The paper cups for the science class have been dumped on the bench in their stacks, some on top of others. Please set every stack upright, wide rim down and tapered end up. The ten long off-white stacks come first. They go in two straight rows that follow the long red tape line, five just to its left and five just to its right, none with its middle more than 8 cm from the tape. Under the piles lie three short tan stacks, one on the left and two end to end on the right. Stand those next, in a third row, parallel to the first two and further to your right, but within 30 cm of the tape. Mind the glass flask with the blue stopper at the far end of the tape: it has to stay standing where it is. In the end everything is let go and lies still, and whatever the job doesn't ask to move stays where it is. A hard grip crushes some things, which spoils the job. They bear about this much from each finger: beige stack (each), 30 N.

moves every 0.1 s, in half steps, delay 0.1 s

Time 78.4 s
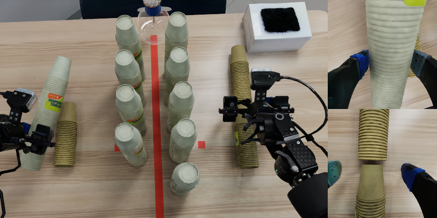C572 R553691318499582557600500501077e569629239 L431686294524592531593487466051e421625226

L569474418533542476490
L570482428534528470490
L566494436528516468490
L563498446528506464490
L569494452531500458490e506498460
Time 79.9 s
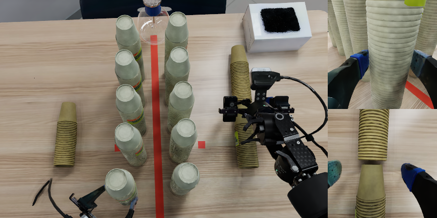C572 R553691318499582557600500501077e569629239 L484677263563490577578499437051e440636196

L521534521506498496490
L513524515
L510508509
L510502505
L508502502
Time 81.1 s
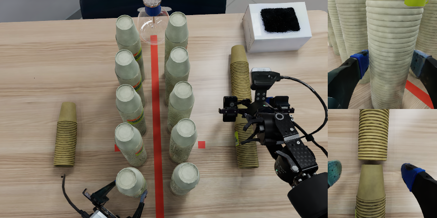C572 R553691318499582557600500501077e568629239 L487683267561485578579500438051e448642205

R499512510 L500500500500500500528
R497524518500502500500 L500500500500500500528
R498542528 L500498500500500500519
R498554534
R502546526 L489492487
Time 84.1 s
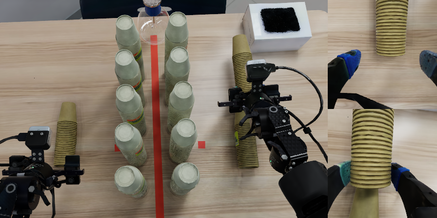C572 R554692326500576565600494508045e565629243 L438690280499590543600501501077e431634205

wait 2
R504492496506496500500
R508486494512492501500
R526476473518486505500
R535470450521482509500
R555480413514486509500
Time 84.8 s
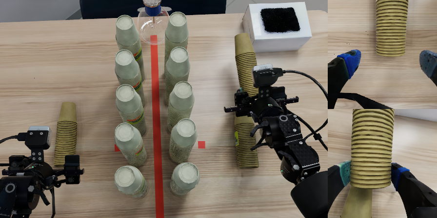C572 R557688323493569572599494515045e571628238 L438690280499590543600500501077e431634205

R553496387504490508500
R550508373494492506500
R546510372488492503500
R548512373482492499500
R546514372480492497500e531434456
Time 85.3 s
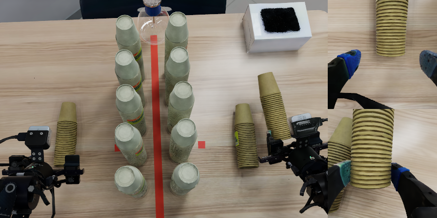C572 R571688295485569570597498523045e586616219 L438690280499590543600500501077e431634205

R543522380476492497500e522444469
R539526388476494497500
R531538418482496495500
R523550443488498497500
R510548471494502500500
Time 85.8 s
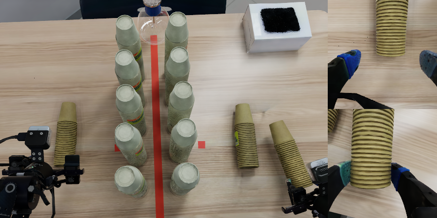C572 R580695268484581556596499529045e590605213 L438690280499590543600500501077e431634205

R502536494
R498518506
R496508504
hold
R496500502
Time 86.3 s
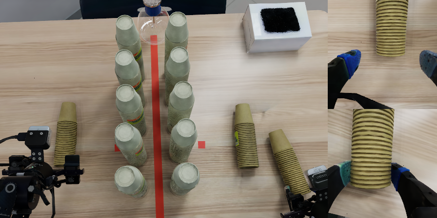C572 R582701266485582555596499528045e588610212 L438690280499590543600500501077e431634205

R496502500
hold
hold
hold
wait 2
R500498500500500502533
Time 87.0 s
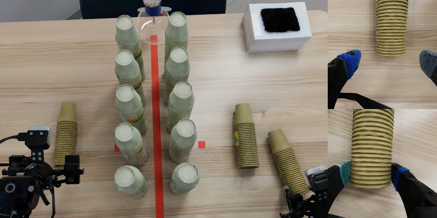C572 R581702266484582555596499528045e588611212 L438690280499590543600500501077e431634205

R500498500500500502533
R502498500500500500522
hold
R502488492
R505478484
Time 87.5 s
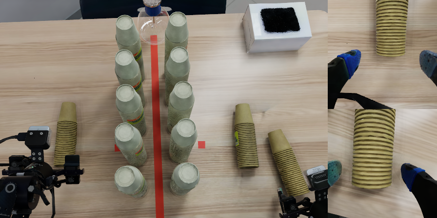C572 R581701266483582555596501528077e588609212 L438690280499590543600500501077e431634205

R510454473496498500500
R512438465492500500500
R502460494476500499500
R489490519462500502500
R483496547466502504500
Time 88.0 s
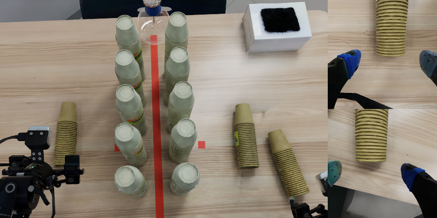C572 R583693261485589543596503526077e592598216 L438690280499590543600500501077e431634205

R489498553470504500500
R487502549468504498500
R487498549468502496500
R485496549464500492493
R483496547461498488493
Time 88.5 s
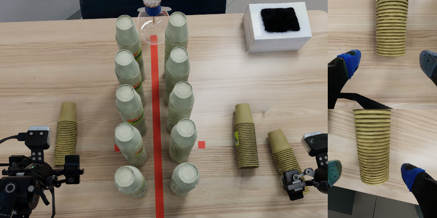C572 R580693270488599512597509522076e588609221 L438690280499590543600500501077e431634205

R479490549459496482500
R481484549455496475500
R482482541464494472500
R484484531474492472500
R491488517483492481500
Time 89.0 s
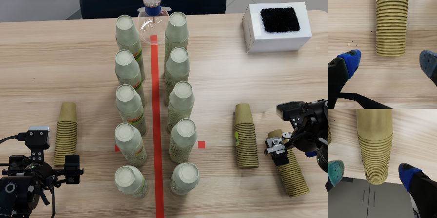C572 R576690280508597477597498525071e576621241 L438690280499590543600500501077e431634205

R495492510489496487500
R502496502494498492500
Re501490510
Re504490506
R506498500
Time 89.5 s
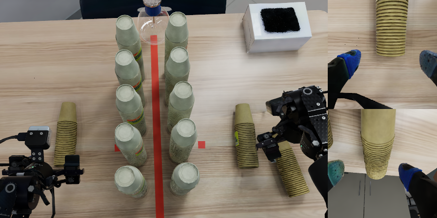C572 R575690281516594469595493529071e572621247 L438690280499590543600500501077e431634205

R506498500
R504500500
hold
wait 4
R504514496500502500500
R508526494500504500500
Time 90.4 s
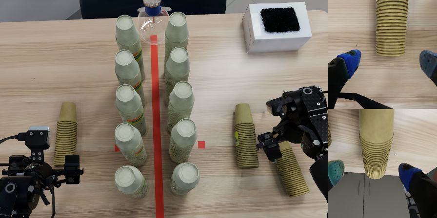C572 R575690282517594470595492529071e572621247 L438690280499590543600500501077e431634205

R511548485498506500500
R509566481
R507556478
R505538478
R499520490498502502468
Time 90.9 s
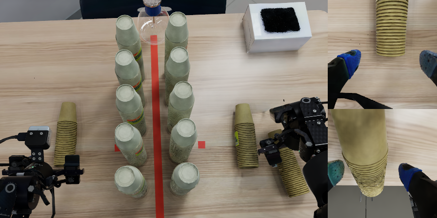C572 R579700280516594470597491524071e569623248 L438690280499590543600500501077e431634205

R494508494498500502468
R494504498498500502481
R496504498498498500493
R494504498498498500494
R494504498500498500494e504494504
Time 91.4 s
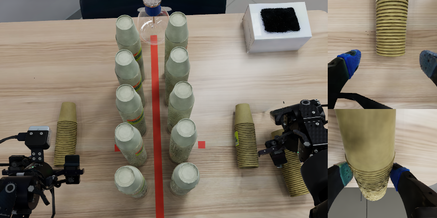C572 R579702279516594469597491524045e568624249 L438690280499590543600500501077e431634205

R494492502500498502494e512488501
R498480502500496500504
R498464504504504502500
R500454500506512504500
R500462502506512506500
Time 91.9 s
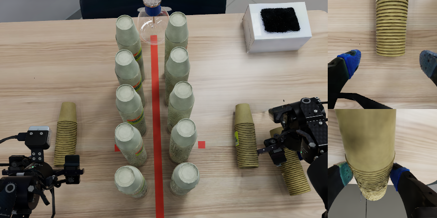C572 R578698279515595471597492523045e571622248 L438690280499590543600500501077e431634205

R496474508508508506500
R498488506504504502500
R502494500
hold
hold
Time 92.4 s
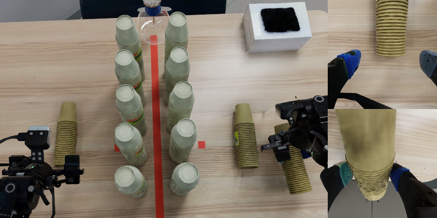C572 R577693280511596474598494519045e575619245 L438690280499590543600500501077e431634205

hold
hold
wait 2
R497496510506498502500
R491494517510494505500
R480486539519484509500
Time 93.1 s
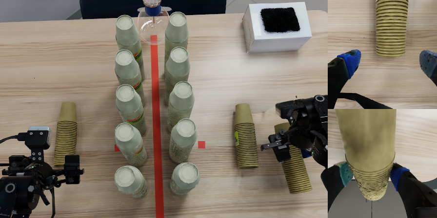C572 R577693281510596475598494519045e576619245 L438690280499590543600500501077e431634205

R469480556529478512500
R455466578545470513500
R449458589553464513500
R443452591559462512500
R441448591561464512500
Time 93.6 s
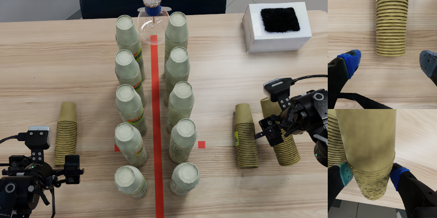C572 R568685298503599512592493539045e579617242 L438690280499590543600500501077e431634205

R437448584563468512500
R435448582565472514500
R432460570563484522500
R432468564562494532500
R433496548554506541500
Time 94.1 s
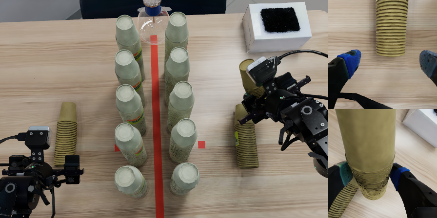C572 R553672320483575563584478549045e580618238 L438690280499590543600500501077e431634205

R430518536545514551500
R447544523535522546500
R457554517530524542500
R471562508518516529500
R486564501509510517500
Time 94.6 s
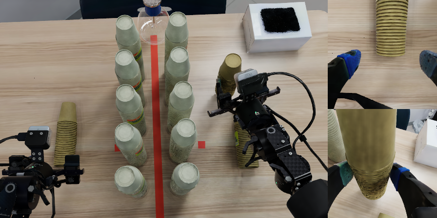C572 R538678329472537588595497532045e568630237 L438690280499590543600500501077e431634205

R498552500504506504500
R498534502
R494514504
R494510498
R492508496
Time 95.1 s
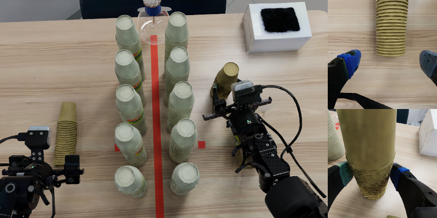C572 R539686329475532591596500527045e559634240 L438690280499590543600500501077e431634205

R492508496
R492508496
R494508496
R494506496
R496504498
R496502498
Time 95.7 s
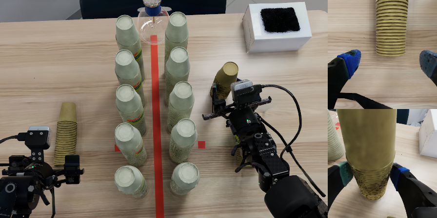C572 R538686329475532591596499527045e559634240 L438690280499590543600500501077e431634205

R496502498
R496502498
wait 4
R498502498498498500533
R498502498498498500533
R502496502502500502521
R506488508
R510486493
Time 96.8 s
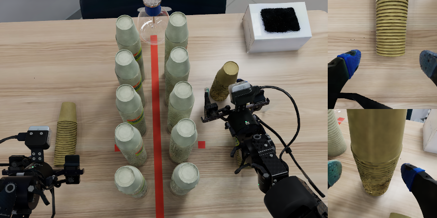C572 R537688328473535590596500529077e560634239 L438690280499590543600500501077e431634205

R514486475
R527480444498502498500
R535474422494502498500
R534484426472498496500
R530500440448496495500
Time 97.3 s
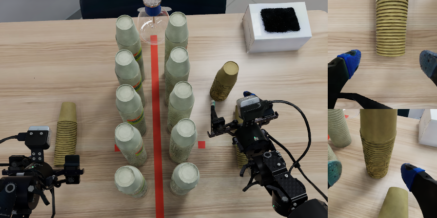C572 R541685316473540588596501529077e569632230 L438690280499590543600500501077e431634205

R530504464440496492500
R527504478438498492500
R529504482436502492500
R527500482436504494500
R529500476436508494500e487496543
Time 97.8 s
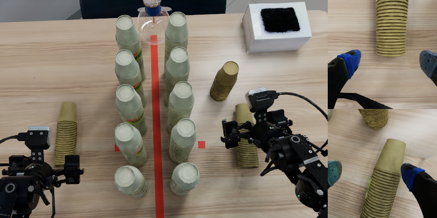C572 R547689304476583550596512526077e578624232 L438690280499590543600500501077e431634205

R532502472436512492500e479500547
R520498469438516494500
R520494471440516492500
R518498467447512489500
R514498473457510485500
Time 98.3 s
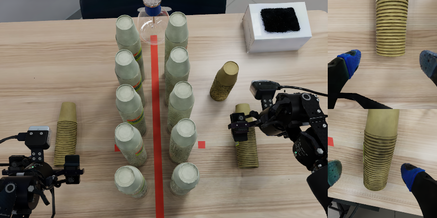C572 R553690294484599498598516509077e573623244 L438690280499590543600500501077e431634205

R509496483471504488500
R507496490483502491500
R506498496492502496500
hold
hold
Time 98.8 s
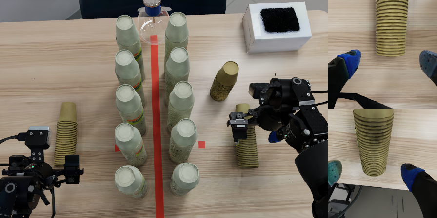C572 R554690290491597479599510503077e568622250 L438690280499590543600500501077e431634205

hold
hold
hold
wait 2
R498512500
R498526500
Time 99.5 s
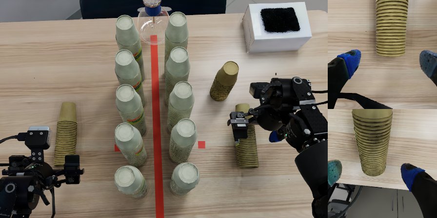C572 R554690290491597479600509502077e567622251 L438690280499590543600500501077e431634205

R494548498500502500500
R494564494
R495552490
R499534490
R502516496500502500462
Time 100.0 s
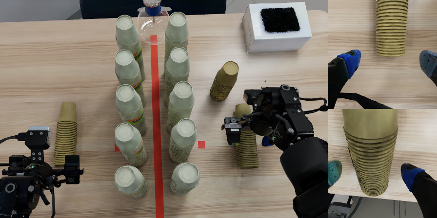C572 R553700290491597479600510501077e562625253 L438690280499590543600500501077e431634205

R502508498500502500462
R500504500502500500475
R498504500502500500492
R500502500502500500494
R500504500500500500494
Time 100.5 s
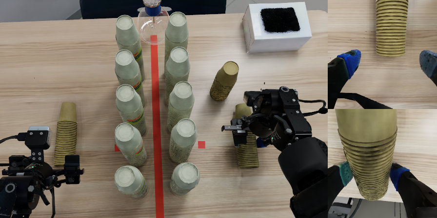C572 R553701290491597479600509501045e561625253 L438690280499590543600500501077e431634205

R500490500500500500494
R500474502500500498504e524486497
R500458508510502503500e547482483
R510450509518506501500
R505462510520506503500
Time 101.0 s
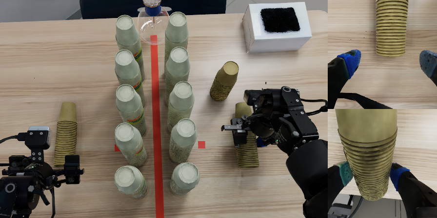C572 R553696290490598483600510500045e566623251 L438690280499590543600500501077e431634205

R498482508516502505500
R498494506508502502500
R502494502
R504496502
R504496502
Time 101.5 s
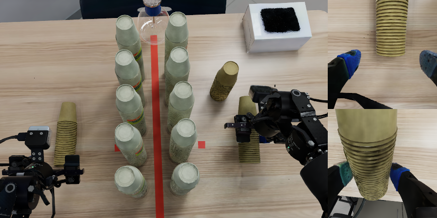C572 R553693292488599492599512499045e571622247 L438690280499590543600500501077e431634205

R504496502
R504496502
R504498500
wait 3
R500500504508502506500 L502514506
R497500510513504511500 L503528510
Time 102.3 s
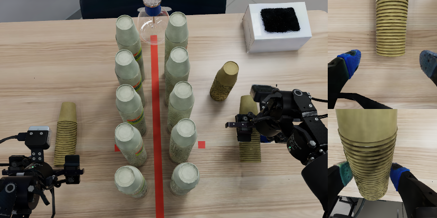C572 R553693292487599493599513498045e572622246 L438690280499590543600500502077e431635205

R495498520529510518500 L505552520
R488496529543512527500 L506568530
R488492531555510525500 L504554528
R486490531561508522500e510524426 L505532522
R479488525563502516500e498528426 L501512514502502500461
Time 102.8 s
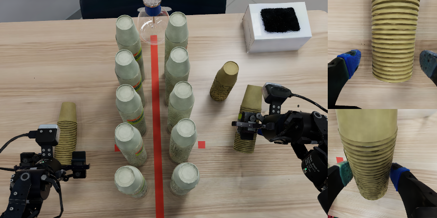C572 R552691300471591530595531498045e577623236 L439702284499591542600500502077e435638211

R477488521563502512500 L502504504500502500461
R467490514564498506500 L500500504500500502475
R469490512564500500500 L500502502500500502492
R463490508565498492500 L502500502502502500494
R461492508563496486500 L500502500500500500494
